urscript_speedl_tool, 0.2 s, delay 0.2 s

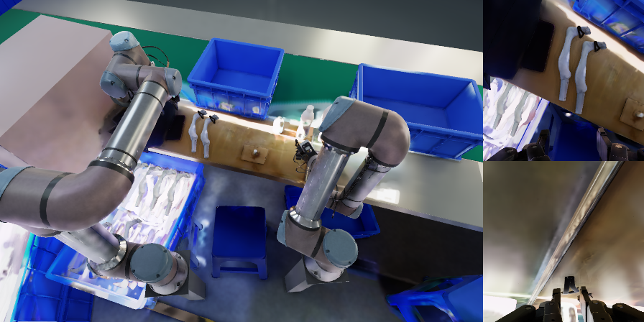R 306 1038 711, -5 63 78, -100 -1 -6, 24. L -294 743 713, 20 98 4, 96 -20 18, 56. Camera 1066, -1 85 53, 100 1 0

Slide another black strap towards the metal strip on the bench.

speedl(in_tool([0.005, 0.000, 0.009, 0.00, 0.00, 0.00]), a=5) # right
rq_move(184) # right
speedl(in_tool([0.000, 0.000, 0.000, 0.00, 0.00, 0.00]), a=5) # left
rq_move(92) # left
